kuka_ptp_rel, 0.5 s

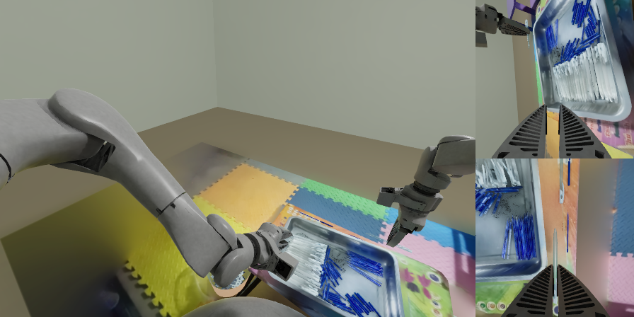R joints 64 -57 -155 -71 51 -25 50, 479 -528 82, 0 0 -100, 82 -58 0, 6. L joints -48 17 135 -132 -39 51 34, 450 -140 139, 57 -58 -58, -41 41 -82, 23. Base. Camera 35 25 677, 87 0 -50, 0 -100 1

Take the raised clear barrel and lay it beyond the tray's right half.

R: PTP_REL {A1 -11.04, A2 2.68, A3 3.52, A4 12.67, A5 0.95, A6 7.90, A7 1.67}
R: GRIP(2.4)
L: GRIP(24.0)
